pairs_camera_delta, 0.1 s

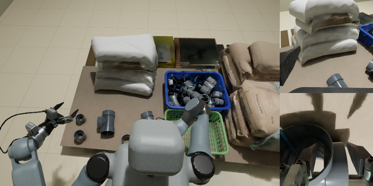R 57 335 1297, -17 -5 98, -96 24 -15, 48. L -387 72 909, 42 -59 69, 90 36 -24, 101. Camera 1337, 0 -52 -85

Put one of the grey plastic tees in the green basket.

R: position x=-1 y=-5 z=+19 rotation rx=+3.7 ry=-0.3 rz=+0.6 grip=-3
